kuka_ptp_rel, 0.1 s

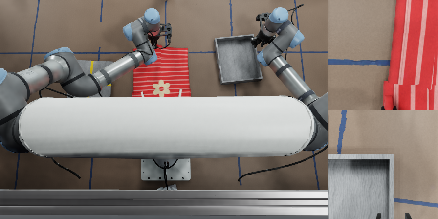R joints 63 -73 82 -74 128 31, 595 -529 92, 0 0 -100, 10 -100 0, 36. L joints -41 -154 -46 -108 -117 29, 635 61 35, 0 0 -100, -100 -3 0, 12. Camera -155 -6 1602, 25 1 -97, -1 -100 -1

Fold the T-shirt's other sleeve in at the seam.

R: GRIP(35.7)
L: GRIP(35.7)
